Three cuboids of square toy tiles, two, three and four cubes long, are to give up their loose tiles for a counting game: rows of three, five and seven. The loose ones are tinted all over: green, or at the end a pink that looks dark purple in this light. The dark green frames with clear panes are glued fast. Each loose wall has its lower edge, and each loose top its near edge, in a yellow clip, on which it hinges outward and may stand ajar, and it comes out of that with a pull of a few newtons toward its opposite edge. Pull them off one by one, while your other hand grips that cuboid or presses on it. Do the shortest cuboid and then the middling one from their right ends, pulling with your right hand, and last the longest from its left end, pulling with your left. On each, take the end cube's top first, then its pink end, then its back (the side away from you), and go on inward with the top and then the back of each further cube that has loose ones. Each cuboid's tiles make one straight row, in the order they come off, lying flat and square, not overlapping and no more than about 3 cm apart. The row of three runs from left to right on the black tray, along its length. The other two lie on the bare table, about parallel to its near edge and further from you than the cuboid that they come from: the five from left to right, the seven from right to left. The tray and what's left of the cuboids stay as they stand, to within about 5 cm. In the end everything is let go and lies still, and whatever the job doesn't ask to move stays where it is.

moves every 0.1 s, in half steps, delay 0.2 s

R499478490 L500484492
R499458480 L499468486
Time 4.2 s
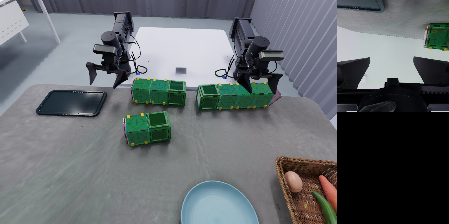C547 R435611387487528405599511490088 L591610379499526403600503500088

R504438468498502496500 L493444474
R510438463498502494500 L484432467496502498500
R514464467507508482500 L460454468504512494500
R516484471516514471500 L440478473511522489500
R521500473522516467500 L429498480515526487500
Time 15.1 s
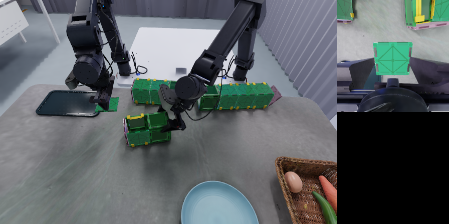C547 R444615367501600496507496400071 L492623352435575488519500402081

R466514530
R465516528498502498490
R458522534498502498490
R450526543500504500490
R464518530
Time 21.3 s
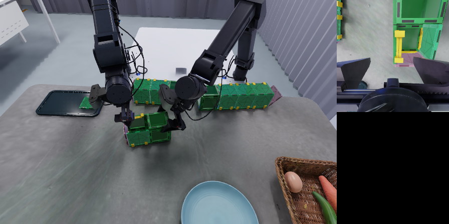C547 R462623357501600501519500402087 L492623352435575488519500402081

R459538482
R469550478
R475546481
R487536479
R497530474
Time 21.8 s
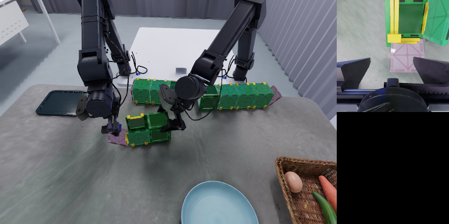C547 R451632352502600500519500402087 L492623352435575488519500402081

R499528474
R501518478
R501510480
R501508484
R501508488
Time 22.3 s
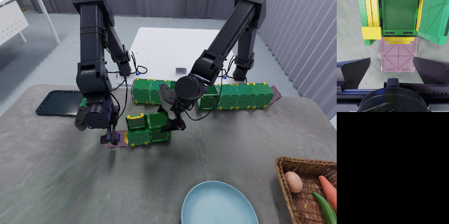C547 R451637347502600499520499402087 L492623352435575488519500402081

R502512494
R500518498
R500520500
R500516500
R500512500
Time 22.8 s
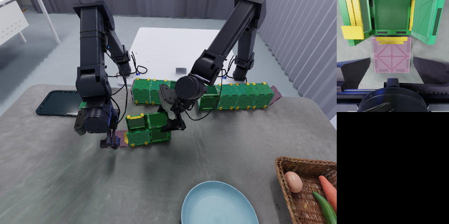C547 R451638344502600500520499402087 L492623352435575488519500402081

R500508502
R500508502
R500508502
R500508502
R500506502
hold
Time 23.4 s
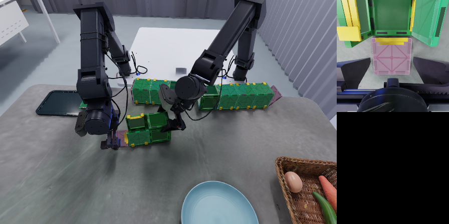C547 R451639344502600500520500402087 L492623352435575488519500402081

hold
hold
R500500500500500502463
R498500500500500500463
R498500500500500500476
R500500498498500500480
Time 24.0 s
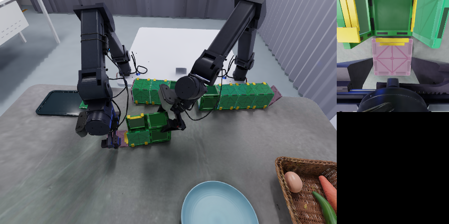C547 R451640344501600501520501402072 L492623352435575488519500402081

R500500498498500500480
R500500498498500500480
R496496498496500508490
R492492496495500518490
R480492495495500520490
R468492492497500516490
R457492490497500510490
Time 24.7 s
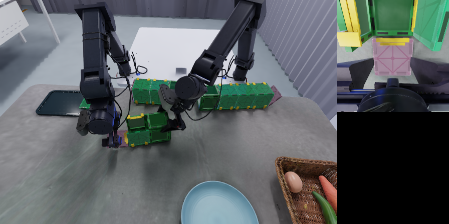C547 R451639344496600500520500402071 L492623352435575488519500402081

R449492489497500510490
R449490487497500510490
R449488487497502512490
R458478500497502510490 L504500498
R477472517 L502502496
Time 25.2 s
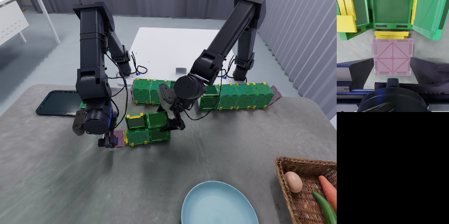C547 R446639343494600499520500402071 L492623352434574488518500402081

R466476536500502498490 L502502496
R451484549502506498490
R445492555502508496490
R464494536
R466492534498502496490
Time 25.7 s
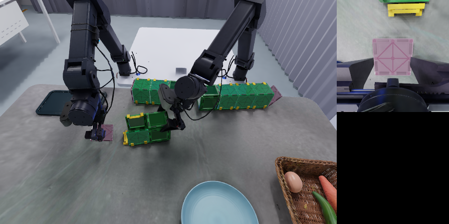C547 R437635349491600499517501401071 L492623352434574489518501402081

R460492542498502496490
R447492553500506496490
R460492538
R466492536498502496490
R460492544498504496490
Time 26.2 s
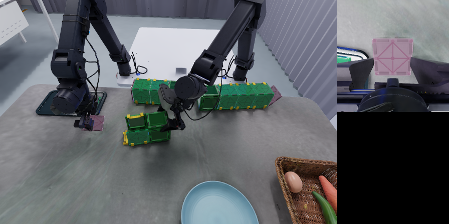C547 R425635361493600501511501401071 L492623352434574489518501402081

R449492553498506496490
R462494536
R466494536498502496490
R458494542498504496490
R447492553500506496490
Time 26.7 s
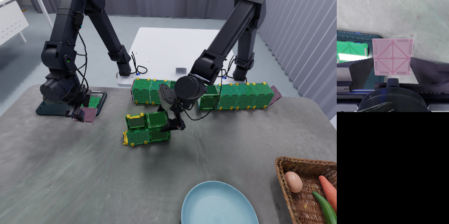C547 R416634370495600500506501400071 L492623352434574489518501402081

R462492536
R468494536498500496490
R460494546498502494490
R447492555500506496490
R464492538
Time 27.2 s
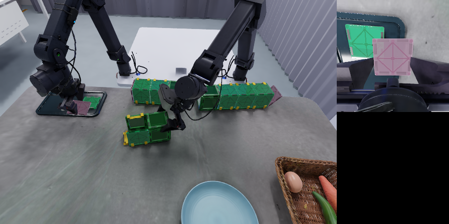C547 R405634381498600500501500400071 L492623352434574488518501402081

R474498533500500496490
R474500533498500496490
R472500534498502496490
R475500525498502498490
R483500517
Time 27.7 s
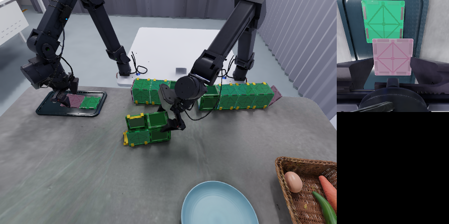C547 R395634391500600501496501400071 L492623352434574488518501402081

R490498509
R496502502
R498506498
R498510500
R500514500
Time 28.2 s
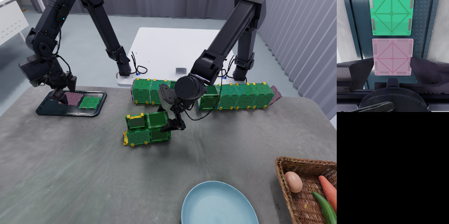C547 R392635395501600500495500400071 L492623352434574488518501402081

R500514500
R498512500
R498506500
hold
hold
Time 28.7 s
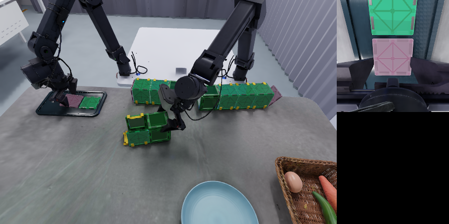C547 R391639395501600500495500400071 L492623352434574488518500402081

hold
hold
hold
R502498500500500500518
R502498500500500500518
R502498500500500500514
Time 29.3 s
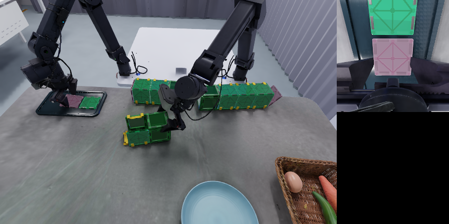C547 R391639395501600500496500400072 L492623352434574488518500402081

hold
hold
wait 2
R506484496500498500500
R510468493500496500500
R529462478500480500500
